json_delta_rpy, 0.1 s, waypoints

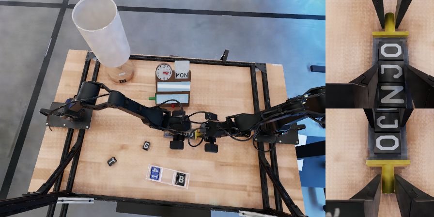R -44 -146 17, 0 50 -86, 100 -1 0, 14. L -44 -67 25, 0 -58 -81, -100 1 0, 31. Camera -241 29 905, 34 2 -94, 7 -100 0

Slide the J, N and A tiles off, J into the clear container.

{"right": {"position": {"x": -0.4, "y": 0.1, "z": 0.4}, "rotation": {"roll": -0.3, "pitch": -0.3, "yaw": 0.3}, "grip": 0.00}, "left": {"position": {"x": -0.2, "y": 17.8, "z": -1.0}, "rotation": {"roll": 0.0, "pitch": -0.3, "yaw": 0.1}, "grip": 0.00}}
